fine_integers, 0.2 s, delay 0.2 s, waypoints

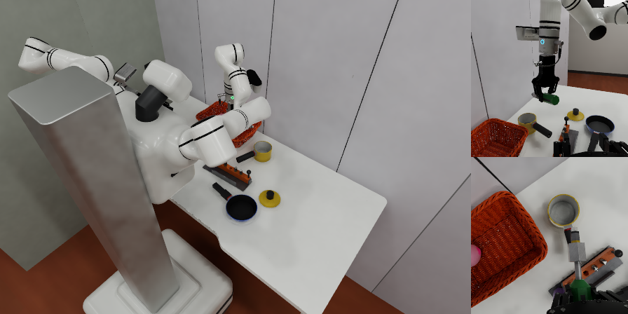R 351 -18 225, 7 4 -100, -55 -83 -7, 28. L 201 193 286, 34 -88 -33, -93 -36 -1, 45. Camera -392 -618 1027, 55 43 -72, 62 -79 0
35105,-1768,22466,-29544,8877,-815,2786,20146,19332,28627,17552,-12128,12603,4529

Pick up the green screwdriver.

32791,2606,26077,-28475,11782,-226,0,19933,19803,29194,17676,-12149,12421,4650
